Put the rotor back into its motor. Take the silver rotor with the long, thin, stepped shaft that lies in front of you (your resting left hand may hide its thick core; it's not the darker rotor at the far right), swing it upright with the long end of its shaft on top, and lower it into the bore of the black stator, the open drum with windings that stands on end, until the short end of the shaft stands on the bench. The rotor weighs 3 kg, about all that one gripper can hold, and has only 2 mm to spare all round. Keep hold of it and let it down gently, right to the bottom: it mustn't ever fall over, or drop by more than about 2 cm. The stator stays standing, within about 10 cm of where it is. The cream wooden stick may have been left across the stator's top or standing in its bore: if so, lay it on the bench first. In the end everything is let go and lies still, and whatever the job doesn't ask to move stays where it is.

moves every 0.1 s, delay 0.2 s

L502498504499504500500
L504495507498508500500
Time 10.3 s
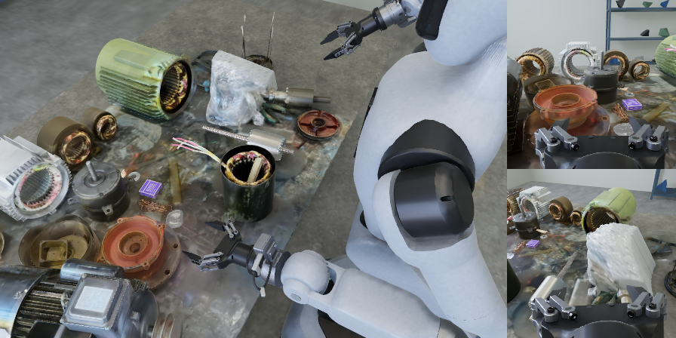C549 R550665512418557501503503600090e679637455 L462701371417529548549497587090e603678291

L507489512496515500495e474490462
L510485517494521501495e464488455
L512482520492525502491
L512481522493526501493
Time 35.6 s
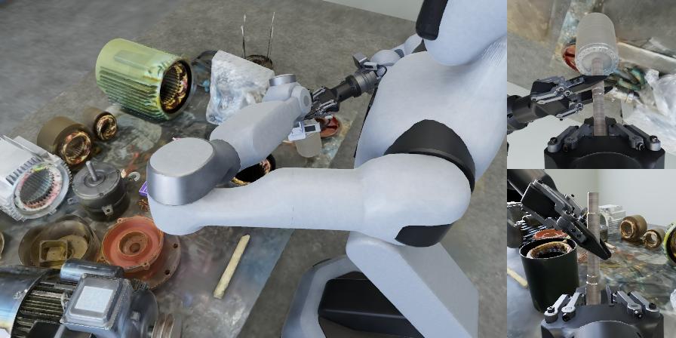C549 R530690464411535469467500594030e670613479 L531676469519557580404528503016e472612334

R499497496
R499497496
R501497496 L503500500499500502490
R503496497500500501500 L506499501499500503490
R508496499500502500500 L512498503498500506490
R511496499499503500500e515503478 L517498504498500508490
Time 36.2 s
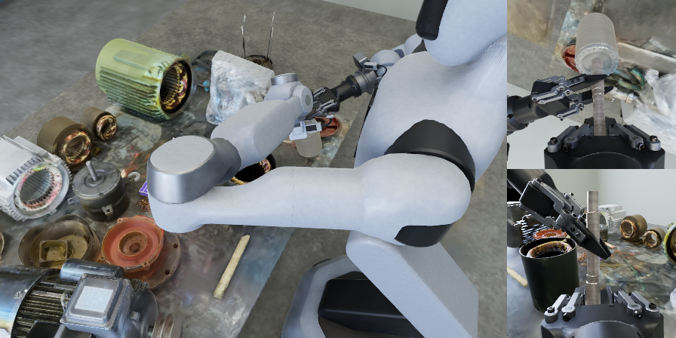C549 R530690465412535469467500594032e670613478 L532676469518558579404526503016e472611336

R514497499499503501500e517504473 L522497505497501511490
R514496500499504501500 L523498505497500511490
R513496500499504501500 L523499505497500511490e508500537
R513497499500503501500 L520500505497500510490e509504534
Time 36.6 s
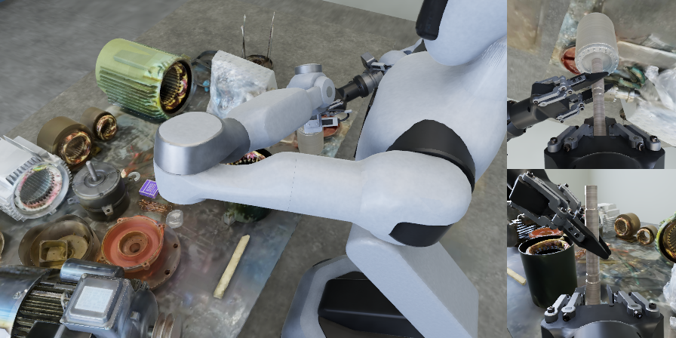C549 R536690466410535474472500596032e675613470 L539675471511562578401515502016e473608346

R509498498e509504481 L514500504498500507490
R506499497499501501500e507507484 L509500502499500504490
R501497498499501501468 L503500501
R499497497499500501468 Le500505501
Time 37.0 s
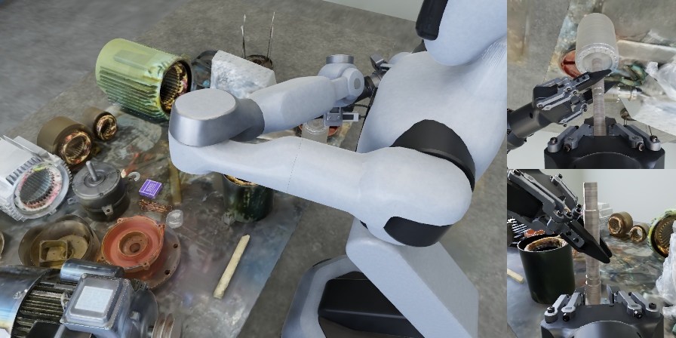C549 R541690467409535478476500597032e679612463 L547675472503565576400502502016e476608359

R498496499500500501479 Le499506499
R498496500500500501481
R498496500500500501481
R498496500500500501481
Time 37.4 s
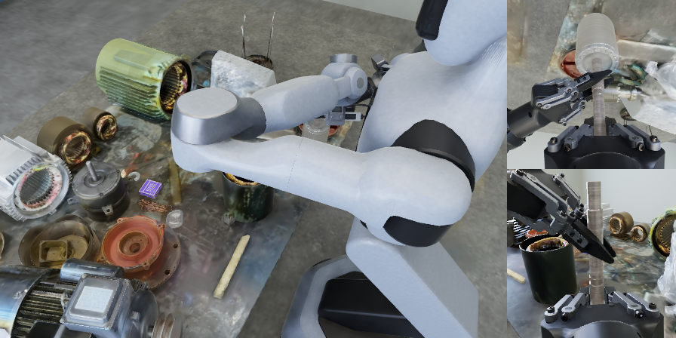C549 R541690466409535477476501597020e680613461 L547675472502565576400501502016e477609361

R498496500
R498496500
R498497500
R498497500
R498497500
R498497500
R498497500
R498497500
R499497501
R499497501
R499497500
R499497500
R499497500
R499495501 L499498500
R499493501 L499496500
R498492501 L499494500
R497490502 L499493501e499506498
R496488503e504506490 L498491502e499508498
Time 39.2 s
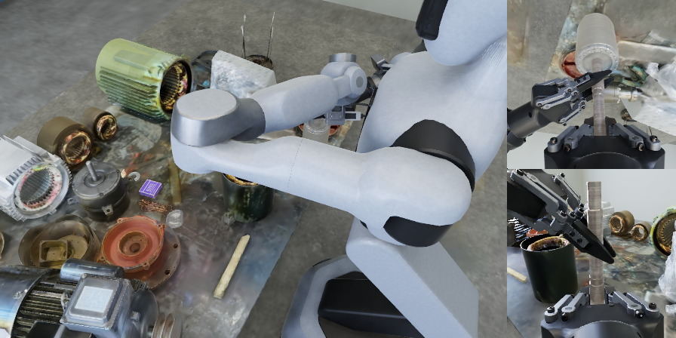C549 R541690466410536477476502597020e680613461 L547675472503566575400502502016e477609360

R497488503e505507488 L498491502
R496487503 L497490502
R495486503 L497489502
R495485503 L497488502
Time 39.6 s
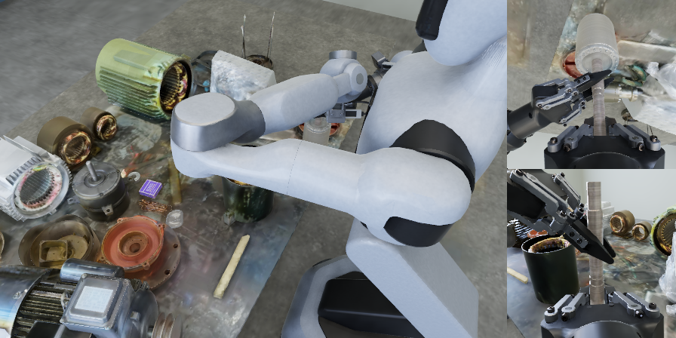C549 R542689466410537476476502597020e681614459 L547673472503566575400502502016e477611360

R496485502 L498488502e499503498
R497484502 L498487501e499504498
R497483502e504504489 L498486501
R496481502e504505488 L497484501
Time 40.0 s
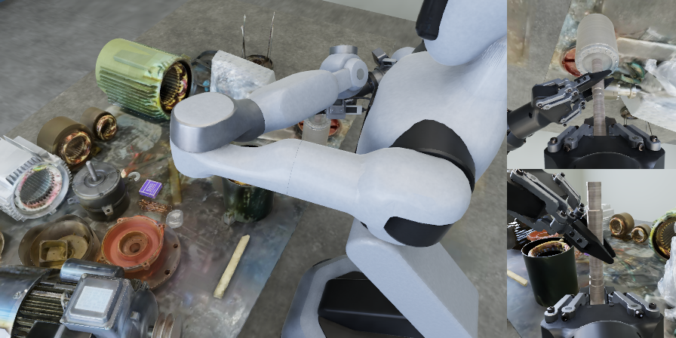C549 R541686466410536477476502597020e681614457 L547670472503566575400502502016e476611359

R494478502501501503490 L496481502
R492474501501500503490 L493477501
R491472500 L493475499501499501490
R489470497501498502490 L490473496501498501490
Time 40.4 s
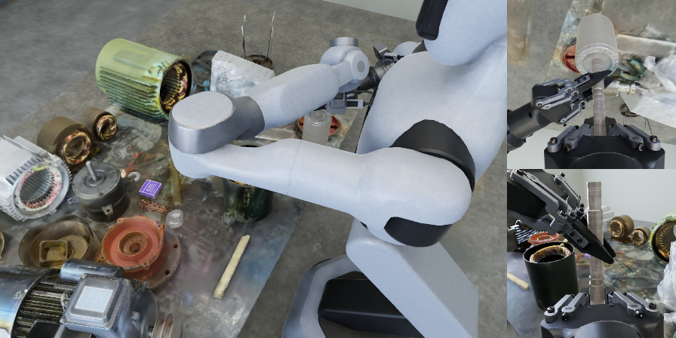C549 R541681466410537477476502597020e682614454 L546665472503567575400503502016e476609358

R487468494501497503490e500507499 L488471495501497501490
R482466491501496503490e498510505 L483469491501496502490
R478464488501495503490 L479467489502495502490
R476462487501494503490 L476465487502494502490
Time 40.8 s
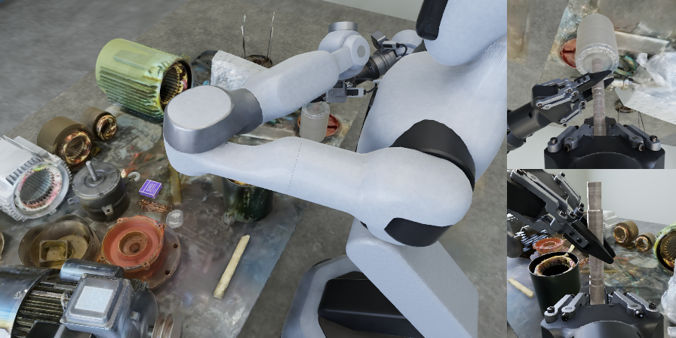C549 R537672463411537473472503596019e682614455 L543656470501567574400503498016e475604354

R476462485501494503490 L476465486502493501490
R475462485501494503490 L475465486502494502490e501472474
R475462485501494503490 L475465486502494502490e503471473
R475461485501494503490 L475464486501494502490
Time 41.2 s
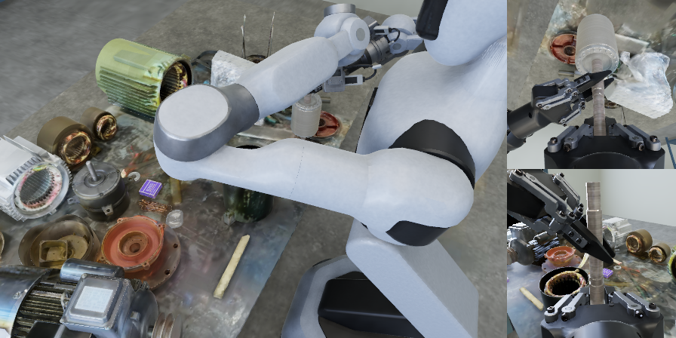C549 R529660457414537466464503593020e679617463 L534645464494567574401503490016e475597346

R476462485501494504490 L476465486501493502490
R474462482502493504490 L473465483502493502490
R472463480502492503490 L472466481502492501490
R469465474501491503490 L468468475502491501490
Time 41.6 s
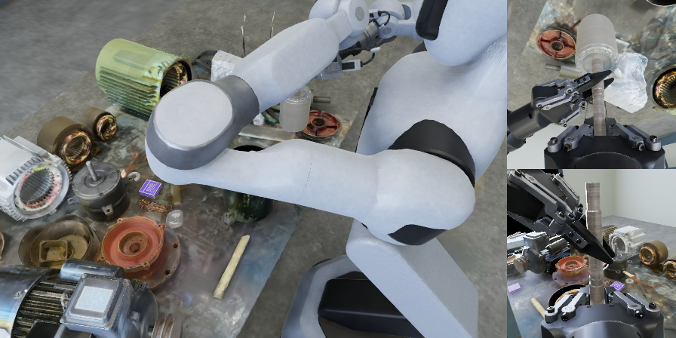C549 R520649450417537458456503590020e671619476 L525633457487567573402502481016e476588335

R467467470501491504490 L466469471502491502490
R467474466501490504490 L465476467502490502490
R467479464500490504490 L466481465502490502490
R470486466500491503490 L469487466502490501490
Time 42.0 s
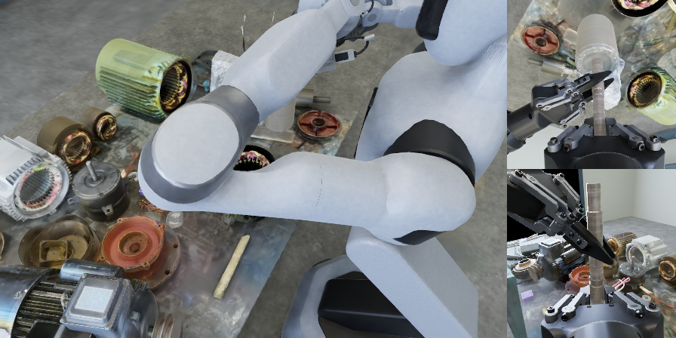C549 R509639438423537449446503584020e654618495 L512624446478567571405502469016e478584320

R473488468500491503490 L471490468502491502490
R476490473500493503490 L476492474502493502490
R478490477499494503490 L478492477502494502490
R483490482499495503490 L483492483501495501490e511497477
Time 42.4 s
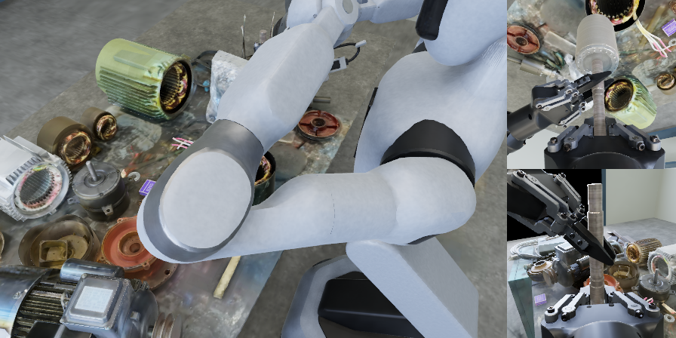C549 R498637424430537439435502576019e632614508 L501622432470567567410502457016e481585304

R486490486499496503490 L486492486501495501490e510495481
R489490492499498503490 L489492491502497502490
R490491495499499503490 L491492494502498502490
R493491499499500503490 L494492498
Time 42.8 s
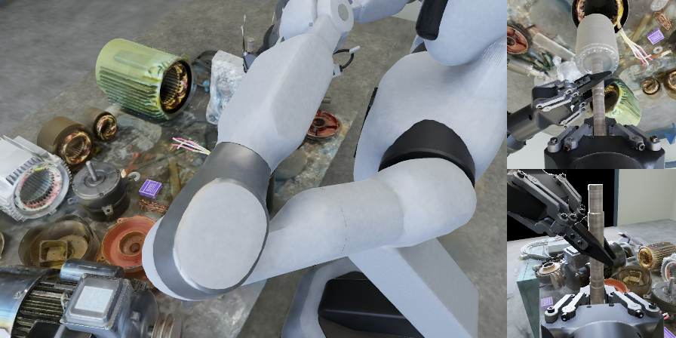C549 R493637416434537434430502571019e620611513 L495622424465568565412502452016e484586296

R494491501499500503490 L496492501
R495491502499500503490 L497493502
R496491503499500503490 L497493502
R496491503500501503490 L497492502
